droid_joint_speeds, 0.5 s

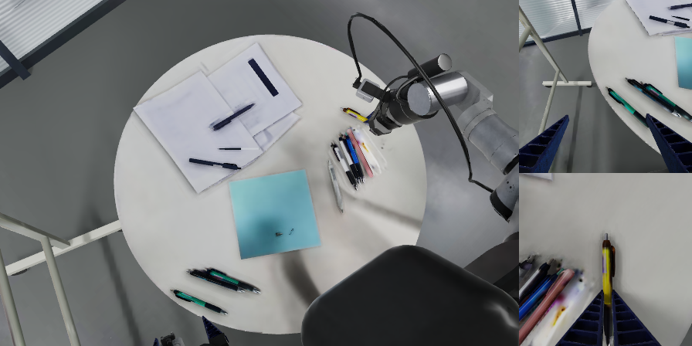R joints -24 -56 20 -64 -76 53 -128, 417 -441 13, 39 19 -90, 44 -90 0, 12. L joints 50 17 -13 -140 9 28 94, 234 217 102, 79 -12 -61, -16 -99 -1, 103. Camera 167 65 1108, 25 -17 -95, -56 -83 0

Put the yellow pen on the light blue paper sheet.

[0.02, -0.08, -0.01, -0.14, 0.01, 0.06, 0.11, 1.00, 0.00, 0.00, 0.00, 0.00, 0.00, 0.00, 0.00, 0.00]
